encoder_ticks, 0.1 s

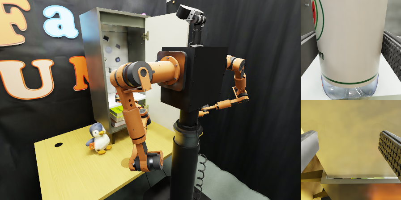R joints 98 -42 -134 -90 -14 -40 -40, 290 -174 202, 44 90 0, 0 0 100, 65. L joints -75 -96 143 -112 92 44 -68, 532 134 388, 100 -9 4, -9 -100 0, 64. Camera -426 632 739, 72 -60 -34, -64 -77 0
3159,1570,522,1020,1889,1592,1592,65,1196,953,3681,774,3093,2547,1278,64

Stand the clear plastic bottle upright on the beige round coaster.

3159,1570,522,1020,1889,1592,1592,66,1196,953,3681,774,3093,2547,1278,54
